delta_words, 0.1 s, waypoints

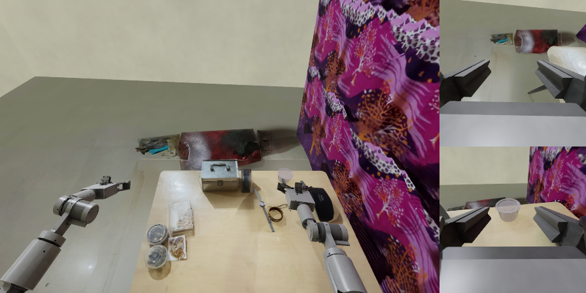R 341 797 605, 14 43 89, 99 0 -15, 72. L -466 795 595, 2 67 74, 100 -4 1, 74. Base. Camera 887, 0 68 73, 100 0 0

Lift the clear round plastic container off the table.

R left 14 down 19 away 2 tipnear 2 ccw 1 tipleft 1 L right 0 tipaway 0 B500500500
